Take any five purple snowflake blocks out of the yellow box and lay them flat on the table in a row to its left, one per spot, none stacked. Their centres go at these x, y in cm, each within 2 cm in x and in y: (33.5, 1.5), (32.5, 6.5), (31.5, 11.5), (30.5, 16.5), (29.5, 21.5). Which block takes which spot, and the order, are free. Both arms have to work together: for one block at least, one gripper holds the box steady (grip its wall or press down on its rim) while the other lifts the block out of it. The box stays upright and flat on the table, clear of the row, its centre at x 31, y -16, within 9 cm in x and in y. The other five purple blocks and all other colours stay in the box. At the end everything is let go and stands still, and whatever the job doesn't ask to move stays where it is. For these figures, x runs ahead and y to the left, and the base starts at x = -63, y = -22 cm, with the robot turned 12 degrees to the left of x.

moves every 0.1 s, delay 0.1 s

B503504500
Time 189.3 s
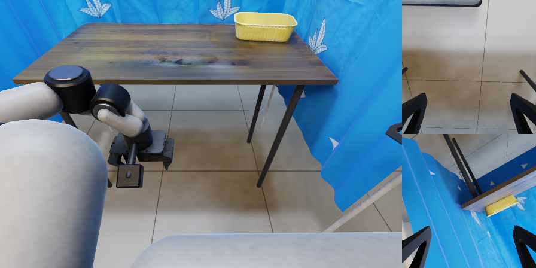C546 R575554297498562578414459530089e584570191 L467604321501600499400501498089e406539262

L499502499 B506508500
L500502499 B509512500
B511515500
B512516500
B512516500
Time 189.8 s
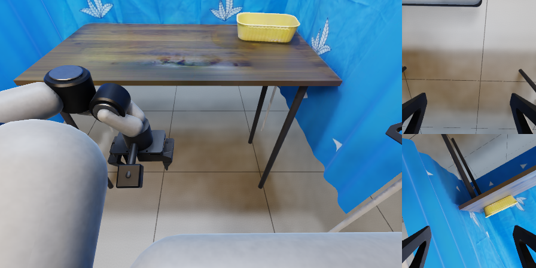C545 R578553298498562579414459530089e587569192 L469603322501600499400501498089e409538263

B512516500
B512516500
B511516500
B511516500
B511516500
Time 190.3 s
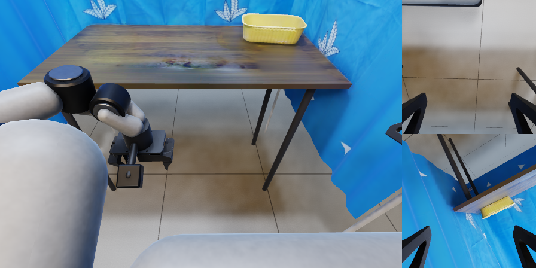C546 R574555297499562579414459531089e581571191 L465605323501600499400501499089e404541265

B512516500
B512516500
B512516500
B512516500
B512516500
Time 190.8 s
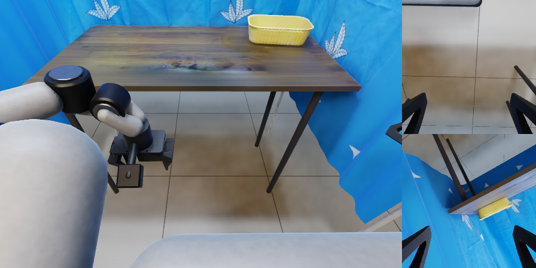C546 R575553295499562579414459531089e583569189 L467603320501600499400501498089e406539262

B512516500
B512516500
B512516500
B512516500
B508512500
